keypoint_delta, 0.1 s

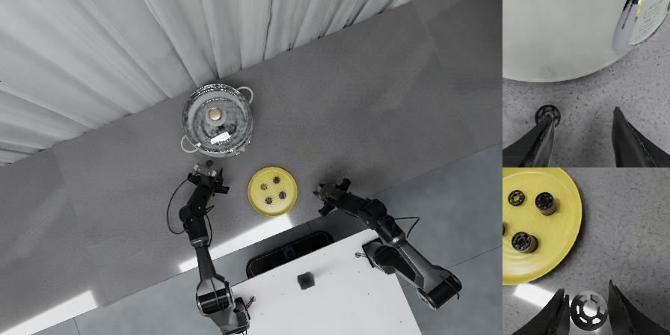R 236 1081 -7, -50 82 29, 65 13 75, 25. L -131 1123 60, 20 75 62, 94 3 -34, 38. Camera 1185, 0 100 7, 100 0 0

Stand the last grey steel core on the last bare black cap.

R418485513504498508468491473 L461520498513491504505493508
